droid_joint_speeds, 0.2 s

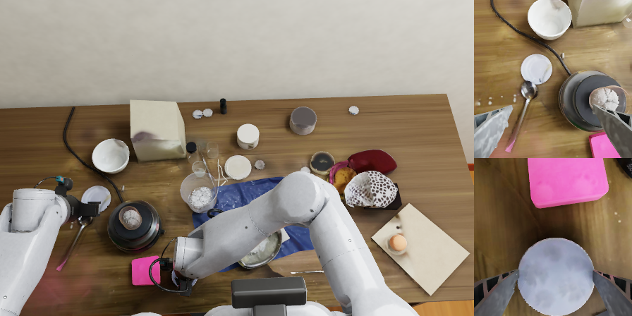R joints -7 -105 -38 -88 111 38 -22, 213 192 32, 3 21 -98, 100 -8 1, 68. L joints 177 -11 -168 -109 -92 59 6, 357 439 216, 37 -3 -93, -8 -100 0, 82. Camera -34 51 1291, 43 -2 -90, -4 -100 0

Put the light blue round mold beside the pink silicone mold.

[-0.20, 0.04, 0.02, 0.10, -0.16, 0.06, -0.01, 0.23, 0.00, 0.00, 0.00, 0.00, 0.00, 0.00, 0.00, 0.00]
